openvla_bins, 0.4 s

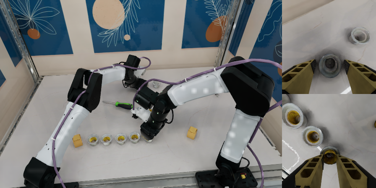R 34 167 797, -21 64 74, 59 -52 62, 26. L -14 -44 1075, 29 23 93, 89 28 -35, 68. Camera 676, 0 -77 -64

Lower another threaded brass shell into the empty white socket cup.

128 128 128 128 128 128 60 128 128 128 128 128 128 187
